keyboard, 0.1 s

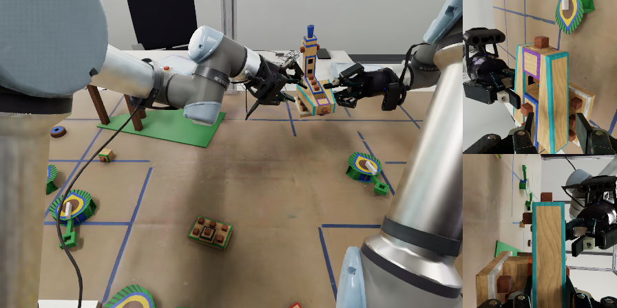R 276 369 681, -99 14 -8, -14 -99 -4, 32. L 180 354 651, 79 53 31, -54 84 -5, 44. Camera 587, 0 67 75, 100 1 0

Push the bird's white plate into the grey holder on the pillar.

R> x31 L> a2 r5 i1 j3
